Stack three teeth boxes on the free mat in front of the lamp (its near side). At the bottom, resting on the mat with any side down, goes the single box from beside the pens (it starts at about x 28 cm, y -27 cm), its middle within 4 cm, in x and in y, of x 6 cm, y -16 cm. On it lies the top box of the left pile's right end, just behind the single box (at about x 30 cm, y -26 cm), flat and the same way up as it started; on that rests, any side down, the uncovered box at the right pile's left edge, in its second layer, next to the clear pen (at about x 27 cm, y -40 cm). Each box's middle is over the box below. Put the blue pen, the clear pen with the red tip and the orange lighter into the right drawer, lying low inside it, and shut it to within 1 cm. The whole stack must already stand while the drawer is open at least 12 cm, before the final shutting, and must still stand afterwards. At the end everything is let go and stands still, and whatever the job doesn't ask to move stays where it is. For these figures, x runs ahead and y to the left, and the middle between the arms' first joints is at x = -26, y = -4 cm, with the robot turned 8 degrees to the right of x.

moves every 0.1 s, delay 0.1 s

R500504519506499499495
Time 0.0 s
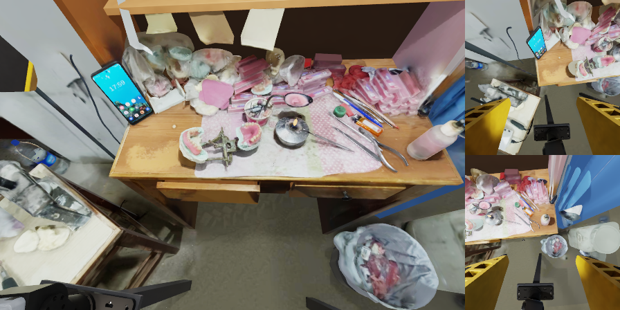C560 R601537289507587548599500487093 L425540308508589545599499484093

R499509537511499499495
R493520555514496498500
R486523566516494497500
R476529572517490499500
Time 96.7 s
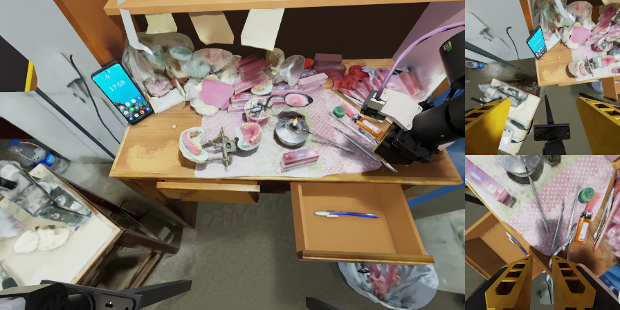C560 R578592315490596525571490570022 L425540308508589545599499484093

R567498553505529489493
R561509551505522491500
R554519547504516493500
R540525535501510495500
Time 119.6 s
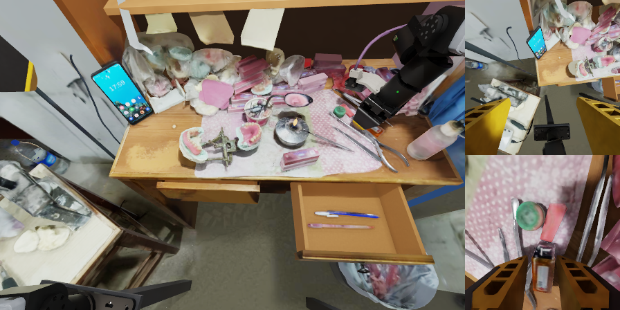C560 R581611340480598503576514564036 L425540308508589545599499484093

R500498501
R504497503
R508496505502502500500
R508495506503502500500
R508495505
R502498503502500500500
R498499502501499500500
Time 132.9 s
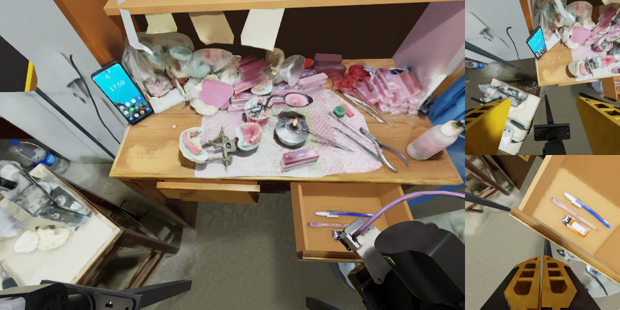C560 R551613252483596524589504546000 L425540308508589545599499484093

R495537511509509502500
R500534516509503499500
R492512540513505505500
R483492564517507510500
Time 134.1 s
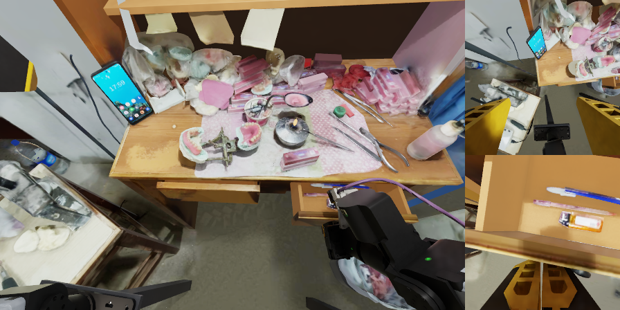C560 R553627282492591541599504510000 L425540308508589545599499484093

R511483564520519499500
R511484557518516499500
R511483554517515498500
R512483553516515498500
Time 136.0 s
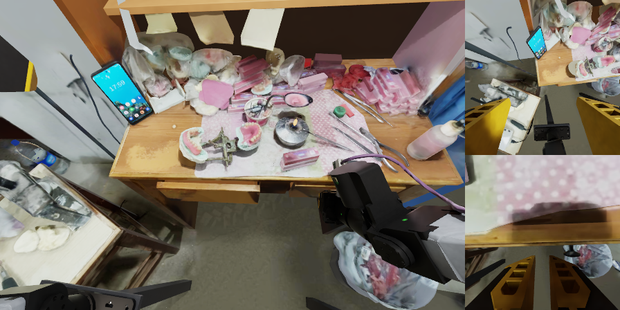C560 R557623290502588548600500495040 L425540308508589545599499484093

R516454446478481495540
R513440464482480499540
R511436476487482500526
R510448489494489500511
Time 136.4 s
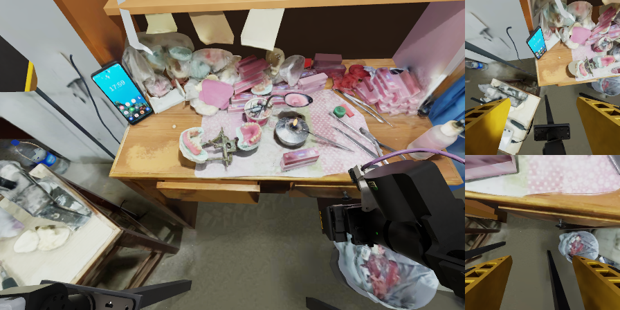C560 R558604282494592539599502512090 L425540308508589545599499484093

R508459500500495500500
R506482502499499499500
R504498501497500497500
R503503500497501497500
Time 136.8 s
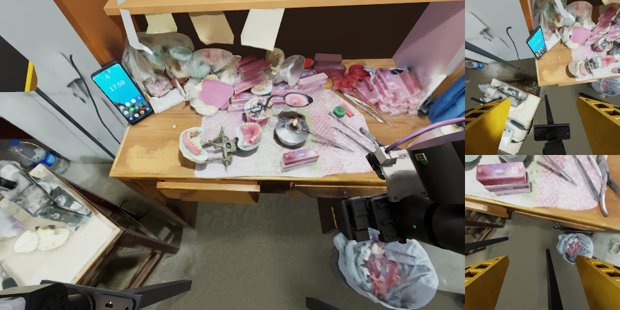C560 R559595281491592538599502517093 L425540308508589545599499484093

R503502502498501498500
R503498504
R503497505
R502497505
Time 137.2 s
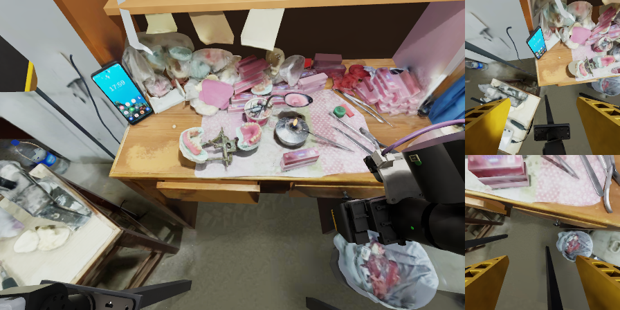C560 R559597280492593535598502517093 L425540308508589545599499484093

R502497505
R502497505
R502497505
R502497505
R502497505
R502498503
R502499502
R503499501
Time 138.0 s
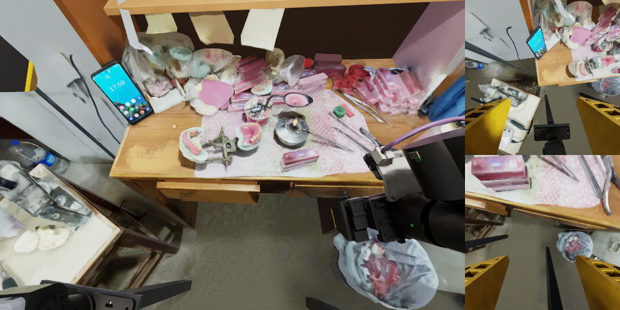C560 R559596281492593535598502517093 L425540308508589545599499484093

R503499501
R503499501
R503499502
R503499502
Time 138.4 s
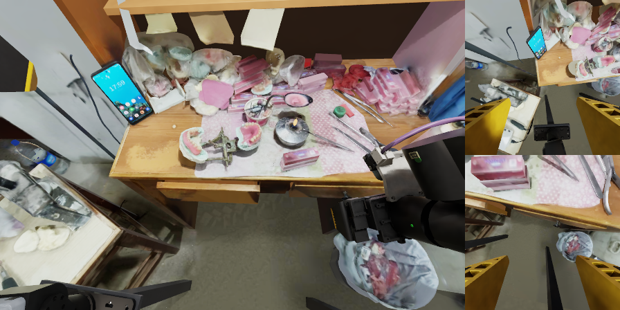C560 R559596281492593535598502517093 L425540308508589545599499484093

R502499502
R502500501
R502500501
R502500501
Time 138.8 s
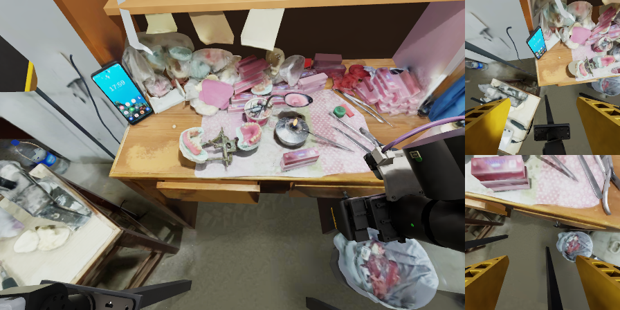C560 R559596281492593535598502517093 L425540308508589545599499484093

R502500501
R502500501
R502500501
R502500501
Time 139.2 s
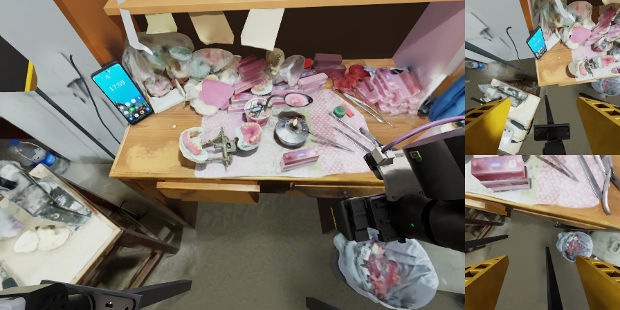C560 R559596281492593535598502517093 L425540308508589545599499484093

R502500501
R502500501
done
